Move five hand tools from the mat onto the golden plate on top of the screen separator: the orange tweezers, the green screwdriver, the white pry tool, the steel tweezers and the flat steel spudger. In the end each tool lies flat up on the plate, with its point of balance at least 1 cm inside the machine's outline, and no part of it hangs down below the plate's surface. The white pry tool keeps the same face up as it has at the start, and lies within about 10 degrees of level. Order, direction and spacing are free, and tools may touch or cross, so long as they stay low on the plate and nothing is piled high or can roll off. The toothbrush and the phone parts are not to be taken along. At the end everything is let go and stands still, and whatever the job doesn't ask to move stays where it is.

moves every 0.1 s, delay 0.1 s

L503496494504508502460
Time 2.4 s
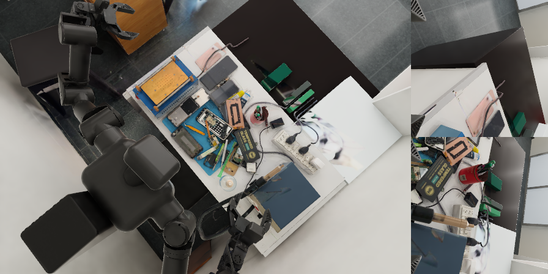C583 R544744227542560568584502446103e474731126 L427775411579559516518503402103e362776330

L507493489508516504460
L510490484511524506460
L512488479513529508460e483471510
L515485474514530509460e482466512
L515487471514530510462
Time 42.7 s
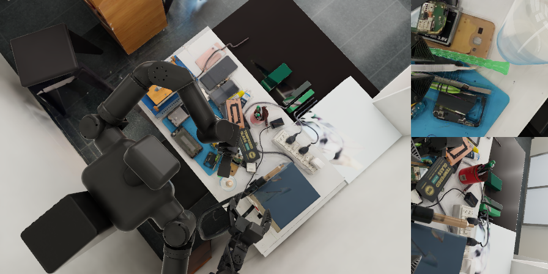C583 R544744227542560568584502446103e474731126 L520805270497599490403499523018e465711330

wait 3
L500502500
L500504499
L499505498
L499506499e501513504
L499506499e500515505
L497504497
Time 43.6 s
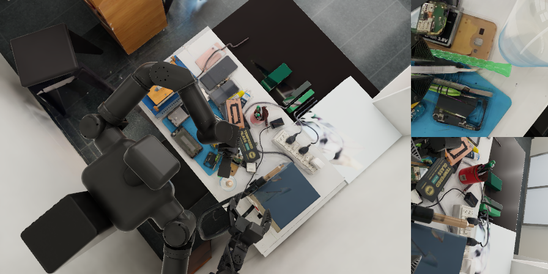C583 R544744227542560568584502446103e474731126 L520807270498600491403500522018e465713330

L498504499
L499504500
L500505500e500512504
L500504501e500513505
L497504498
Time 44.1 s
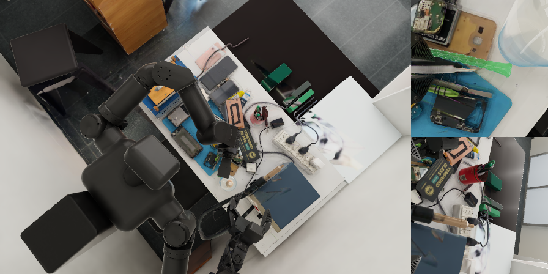C583 R544744227542560568584502446103e474731126 L520809269498600491403500522018e466717331

L499503499
L500503500
L500503500
L500500500
hold
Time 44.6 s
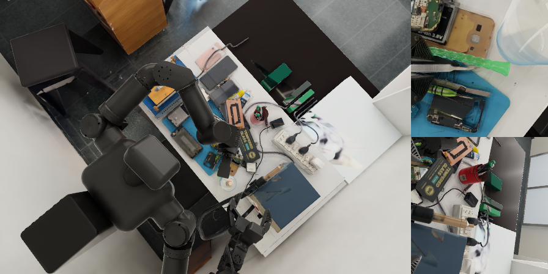C583 R544744227542560568584502446103e474731126 L520810269497599490403499522018e466719332

L500499500
hold
L500500500500500500488
L500500500500500500488
L500500501500500500492
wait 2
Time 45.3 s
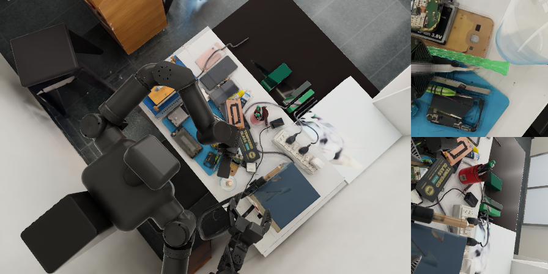C583 R544744227542560568584502446103e474731126 L520809269497599490403499522011e465719332

hold
L501499503
L501498505
L501496505
L500493503
L500486501e497501504
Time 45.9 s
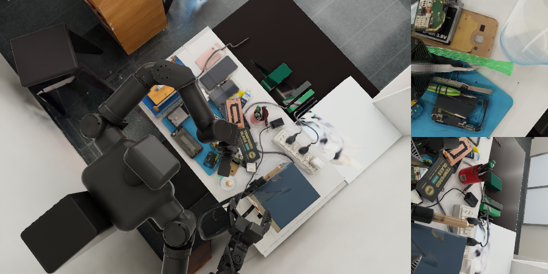C583 R544744227542560568584502446103e474731126 L520809270497599490402499522011e465718333

L500479499e497500504
L500487498
L500495499
hold
hold
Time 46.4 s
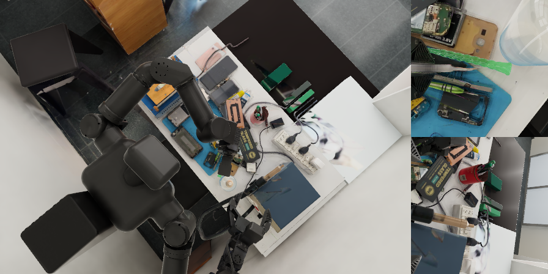C583 R544744227542560568584502446103e474731126 L520803271497599490403499522011e463718334

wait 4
L497491503
L495482506
L491472513500502499490
L486466518500504500490
L480464526499507500490
L476466531499509499490e462488530
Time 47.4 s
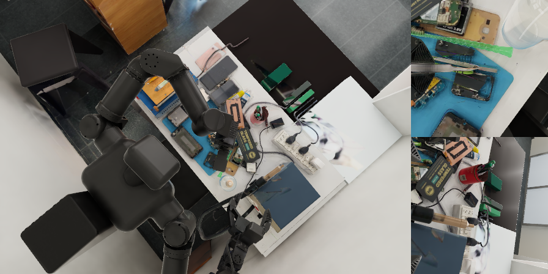C583 R544744227542560568584502446103e474731126 L514792276495599490404498527011e456712340

L472473537499508499490e457494532
L468479538498508500490
L467483541498508500490
L467485542499508500490
L466487542499508500490
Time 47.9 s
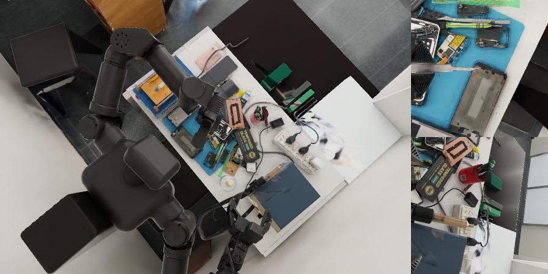C583 R544744227542560568584502446103e474731126 L498780295493599488410499544011e434709354

L466488541499508500490
L466489541499507500490
L465489541498507500490e452502507
L465490541498508501490e454501504
L466491543499507500490
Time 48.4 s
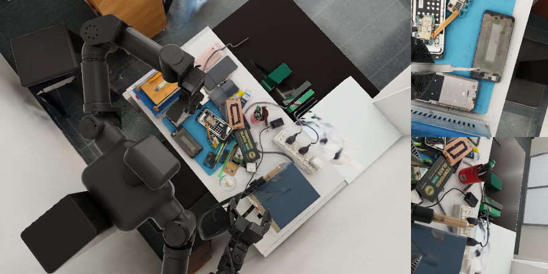C583 R544744227542560568584502446103e474731126 L479774315490599488419499559011e410712362

L468494540499507500490
L469497539498507500490
L473504533498508501490e475504498
L475509529498508501490e482501497
L483513521499505501490
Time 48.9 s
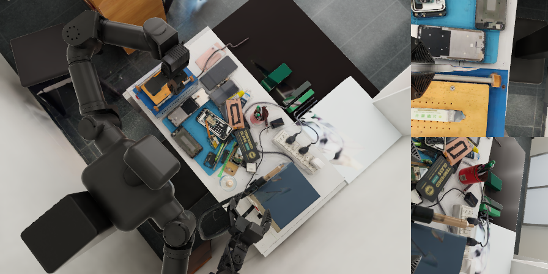C583 R544744227542560568584502446103e474731126 L464772335487598488430499572011e394716362

L489517514499503500490
L493518506
L497516502e499496499
L499509500e501493499
hold
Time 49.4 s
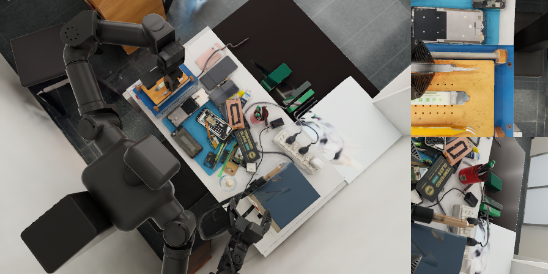C583 R544744227542560568584502446103e474731126 L459780340486598487433500575011e391717362

hold
hold
hold
L500502499
L500504500
L500505500
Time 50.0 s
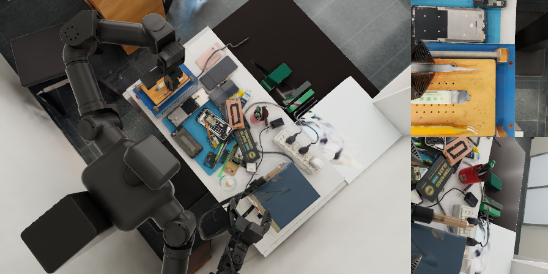C583 R544744227542560568584502446103e474731126 L460780340486598488434500575011e391716362

L499506499
L499506499e502491498
L499506499e502489498
L500501502
L500501501
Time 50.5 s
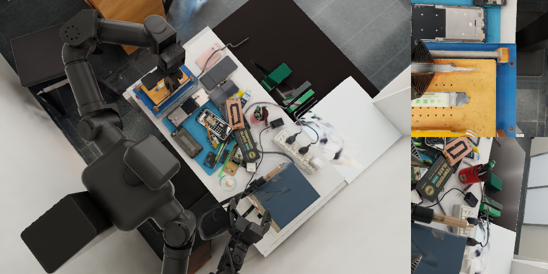C583 R544744227542560568584502446103e474731126 L459783340486598487434500575011e391714361

L500502501
L500503500
L500500500
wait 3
L500500500500500500514
L500500500500500500508
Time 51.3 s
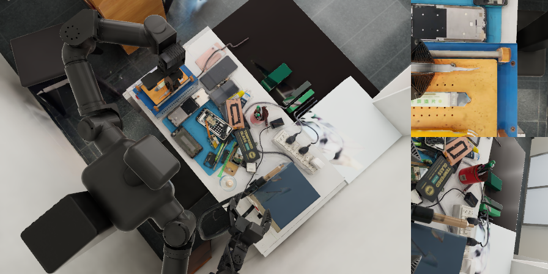C583 R544744227542560568584502446103e474731126 L460783340486598487434500575011e392714361

L500500500500500500505
hold
hold
hold
L501491499
L502481498
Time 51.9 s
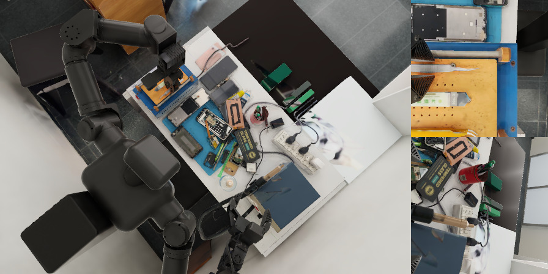C583 R544744227542560568584502446103e474731126 L459782340486598487434500575017e392713361

L511474489501498499500
L518471481502497498500
L525481469503497497500e517469493
L531492461503495497500e524467491
L531499460503495498500
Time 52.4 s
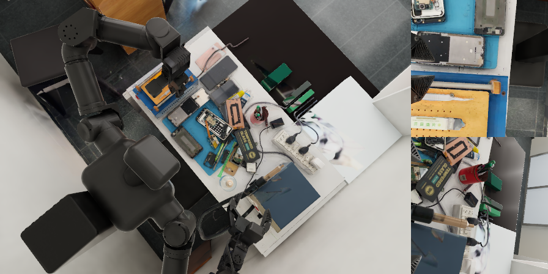C583 R544744227542560568584502446103e474731126 L468772329489599487429501570017e397705359

L532504459503496497500
L532508458503496498500
L532509458502496498500
L531512458502496498500
L531514458502495498500
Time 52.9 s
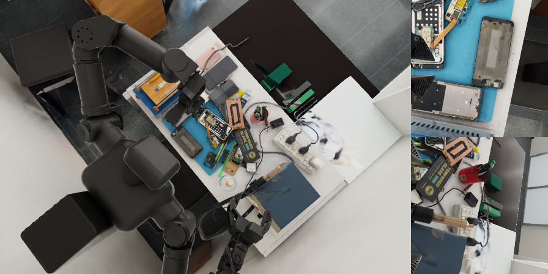C583 R544744227542560568584502446103e474731126 L486775308496599490421503561017e415693353

L531514458502496498500
L531514458502496498500
L531517459502495498500
L531519459502496498500
L527525463502496499500
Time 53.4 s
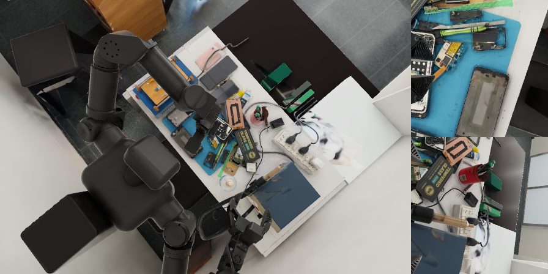C583 R544744227542560568584502446103e474731126 L503783287501600493415505552017e437689342

L524531466502495498500
L516534474502495498500e536524486
L510533480502495499500e530529492
L505531483500496500500
L504527487
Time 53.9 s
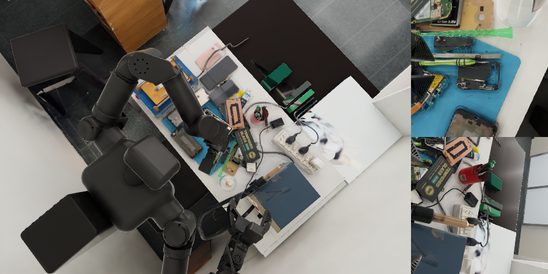C583 R544744227542560568584502446103e474731126 L513797275506600497410506543017e455696333

L502521494
L501516497e507521505
L501508499e504517507
L498504496
hold
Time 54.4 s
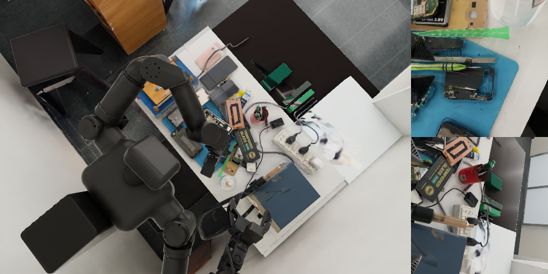C583 R544744227542560568584502446103e474731126 L514805272506600498410506543017e460704332

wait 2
L500502500
L500504500
L501506499
L501506500e502515506
L501506500e502518507
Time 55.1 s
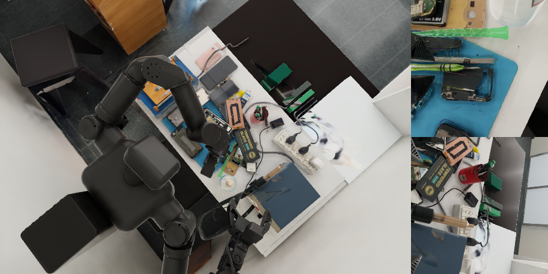C583 R544744227542560568584502446103e474731126 L514806272506600498410506543017e461705333

L499506497498499500500
L499505498
L500505499
L500506500
L500505500e501515504
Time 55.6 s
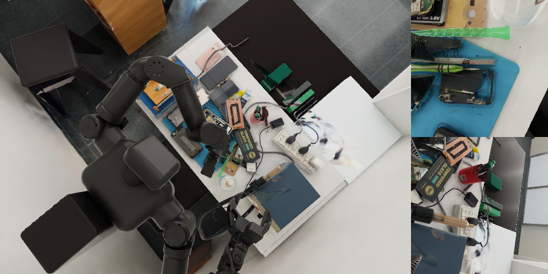C583 R544744227542560568584502446103e474731126 L514809272506600497410507542017e461710334

L500504500e501516505
L498504497
L499503499
L499503499
L500500500
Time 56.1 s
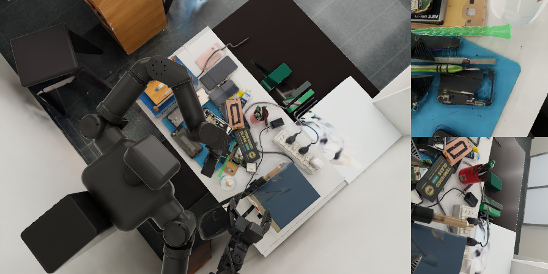C583 R544744227542560568584502446103e474731126 L515810272507600497410507542017e462714336

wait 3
L500500500500500500482
L500500500500500500482
L500501500500500500490
L500501500500500500491
L500500500500500500491
L500500500500500500491
L500497500
L500493500
L500485500
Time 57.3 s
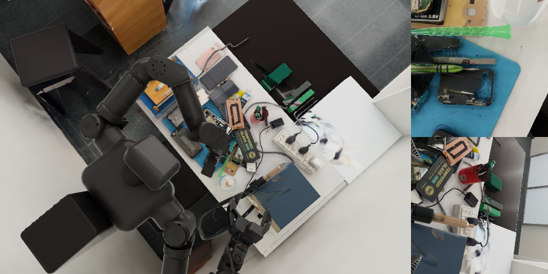C583 R544744227542560568584502446103e474731126 L515810272506600497409507542010e461714336

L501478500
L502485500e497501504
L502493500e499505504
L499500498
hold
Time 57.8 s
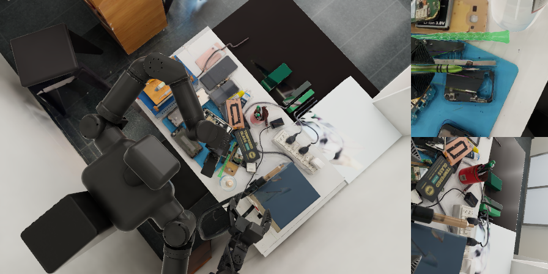C583 R544744227542560568584502446103e474731126 L515804272506600497410507542010e460712337

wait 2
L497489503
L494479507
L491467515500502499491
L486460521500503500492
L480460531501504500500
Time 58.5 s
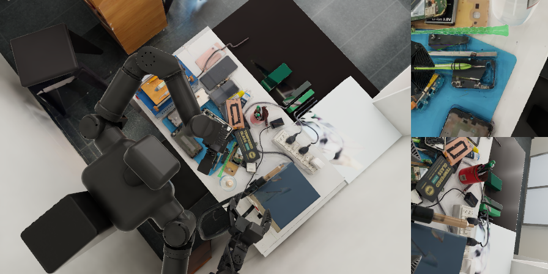C583 R544744227542560568584502446103e474731126 L510795276505600496410506544001e455709341

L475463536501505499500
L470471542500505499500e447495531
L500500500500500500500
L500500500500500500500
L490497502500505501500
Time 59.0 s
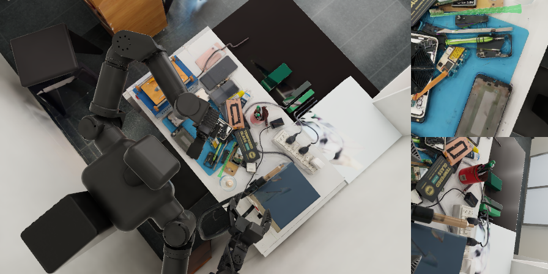C583 R544744227542560568584502446103e474731126 L502784287504600497413505549000e440704350

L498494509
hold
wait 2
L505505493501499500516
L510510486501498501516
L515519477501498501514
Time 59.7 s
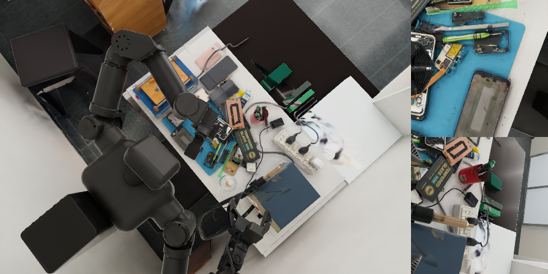C583 R544744227542560568584502446103e474731126 L502784287504600497413505550006e441704349

L519526472501497502506
L517531472501497503500
L515532475501497502500
L509530483501497502500
L506527488501497502500
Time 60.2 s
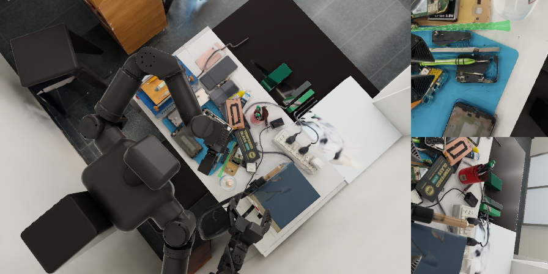C583 R544744227542560568584502446103e474731126 L511797275502600500410502544016e457709339

L503522493500497502500e512520494
L500517496e507520498
L498510497
L499504498
hold
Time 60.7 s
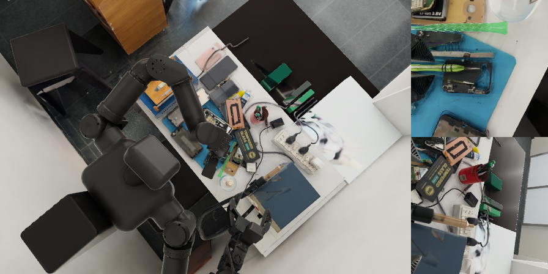C583 R544744227542560568584502446103e474731126 L512805272500600500409500542016e462716336

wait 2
L500503500
L500505500
L500506500
L500506500
L500505500
